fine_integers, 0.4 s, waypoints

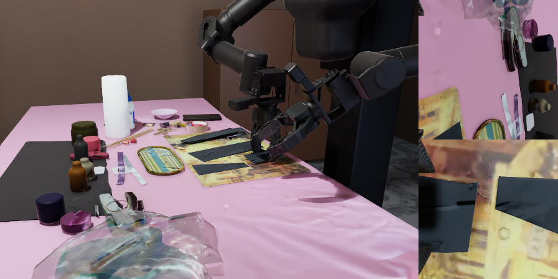R 157 16 9, 0 0 -100, 22 -98 0, 75. L 268 220 112, 80 -14 -59, -17 -99 1, 108. Camera 619 1014 407, -26 -92 -30, -96 27 0
15681,1570,931,31220,3412,20,7500,26756,21999,11242,27173,-2208,13853,10800

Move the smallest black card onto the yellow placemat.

15451,1540,648,31199,3552,14,9260,26756,22000,11242,27173,-2208,13853,10800
